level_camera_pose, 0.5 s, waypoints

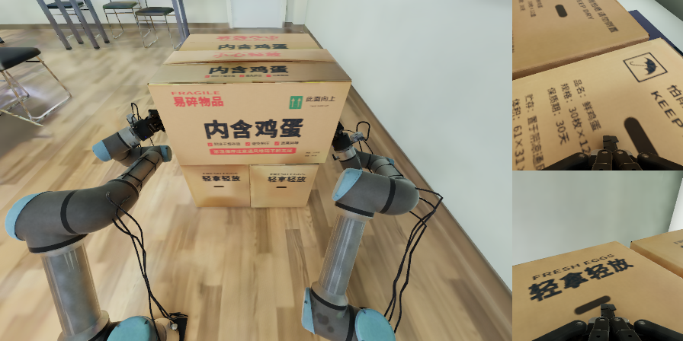R 299 452 750, -48 -76 43, -1 50 87, 0. L -339 450 745, 80 -22 56, 0 -93 -37, 0. Camera 973, 0 73 68, 100 0 0
R575613438452424543499550587000 L415612436580478556500407463000

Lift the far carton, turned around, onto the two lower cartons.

R573618442451424543499550587000 L416618441581478555500407463000
